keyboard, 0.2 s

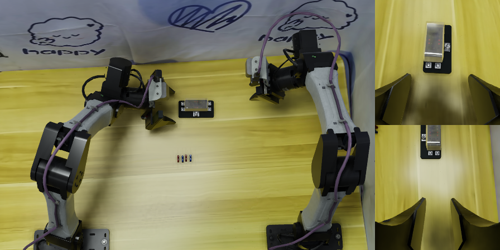R 174 1225 404, -80 60 0, 0 0 100, 35. L -45 1297 384, 93 36 2, 4 -5 -100, 85. Camera 1338, 0 97 25, 100 0 0

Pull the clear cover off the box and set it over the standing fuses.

L> a1
